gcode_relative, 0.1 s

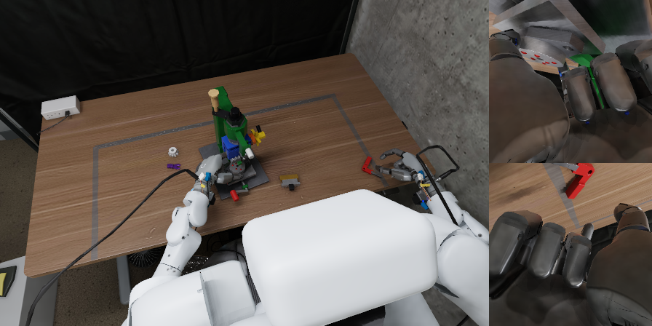R 346 -492 91, 53 47 -71, -66 75 0, 33, tips -64 -141 233, -60 -184 233, -30 -144 134, -9 -147 131, 10 -154 122. L 482 -5 57, 10 -65 -75, 99 17 -1, 53, tips -66 138 225, -67 205 227, -30 153 127, -9 155 124, 10 161 115. Camera -82 119 993, 52 -14 -84, -27 -96 0

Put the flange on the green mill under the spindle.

T1 G91 G1 X0.0 Y0.0 Z0.0 A0.0 B0.0 C0.0 S35.2
T2 G91 G1 X1.4 Y-1.0 Z1.6 A-0.2 B-0.3 C0.0 S8.5
